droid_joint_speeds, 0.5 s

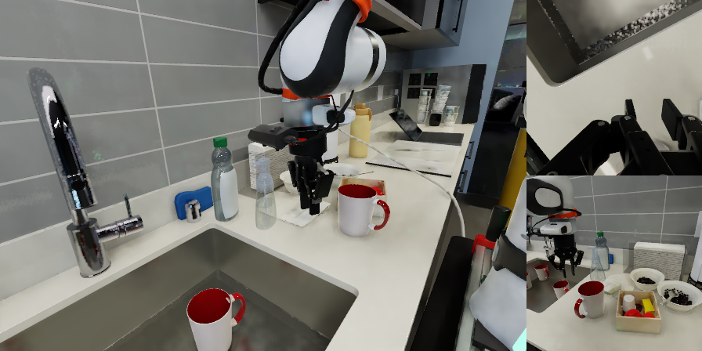R joints -20 -14 28 -159 15 140 111, 354 46 276, -8 2 -100, 89 -45 -8, 33. Camera 94 462 519, 64 -69 -33, -74 -67 -4

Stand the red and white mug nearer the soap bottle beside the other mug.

[0.08, 0.34, 0.13, 0.25, -0.29, 0.06, -0.01, 0.63]
